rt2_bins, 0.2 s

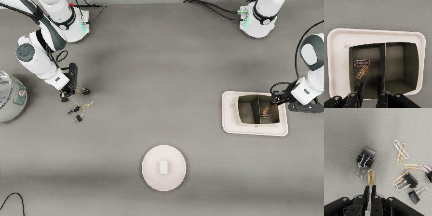R 389 -465 46, 0 5 -100, 100 9 1, 8. L 495 497 141, 0 -21 -98, -2 -98 21, 27. Camera 835 42 1035, -34 -4 -94, -1 100 -4

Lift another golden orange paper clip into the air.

0 128 128 130 128 128 127 254 128 128 128 128 128 128 180
